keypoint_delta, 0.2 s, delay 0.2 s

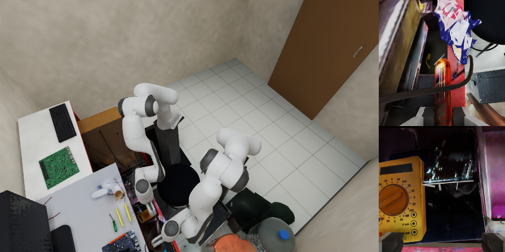R -262 1262 318, -7 100 -4, -52 0 85, 77. L -125 1297 143, -15 99 1, 84 12 52, 16. Camera 1429, 0 81 59, 100 0 0

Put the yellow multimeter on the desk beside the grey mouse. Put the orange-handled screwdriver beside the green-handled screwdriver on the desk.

R505499486500500495494500501 L500500500487498492513502508
